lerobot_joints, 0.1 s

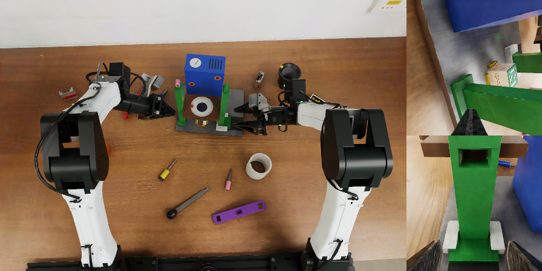R joints -2 129 74 -13 -74 -68, 421 -93 54, 11 96 -27, 99 -12 0, 51. L joints 0 135 96 -47 54 13, 449 113 47, 5 -81 -58, -28 -57 77, 2. Camera 70 30 787, 37 -2 -93, -3 -100 1
{"right_j1.pos": -1.7, "right_j2.pos": 129.1, "right_j3.pos": 73.6, "right_j4.pos": -12.6, "right_j5.pos": -74.0, "right_j6.pos": -68.3, "right_grip.pos": 51, "left_j1.pos": -0.3, "left_j2.pos": 135.0, "left_j3.pos": 96.4, "left_j4.pos": -47.1, "left_j5.pos": 53.7, "left_j6.pos": 12.7, "left_grip.pos": 2}

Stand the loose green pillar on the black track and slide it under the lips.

{"right_j1.pos": -1.7, "right_j2.pos": 129.1, "right_j3.pos": 73.6, "right_j4.pos": -12.6, "right_j5.pos": -74.0, "right_j6.pos": -68.3, "right_grip.pos": 51, "left_j1.pos": -0.3, "left_j2.pos": 134.6, "left_j3.pos": 95.8, "left_j4.pos": -46.3, "left_j5.pos": 54.6, "left_j6.pos": 12.2, "left_grip.pos": 3}
